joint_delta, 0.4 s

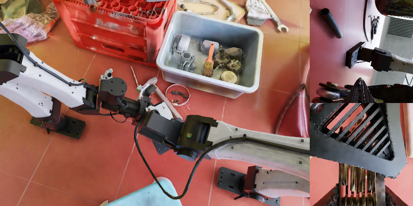R joints 87 85 58 -44 15 36, 60 -34 109, 28 29 -92, 74 -67 1, 40. L joints -67 86 20 48 17 -89, 100 -21 124, 8 -95 -29, 11 -29 95, 0. Camera -113 -59 728, 39 12 -91, 31 -95 1

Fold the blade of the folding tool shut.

R500500500500501500460 L487545468557478494500
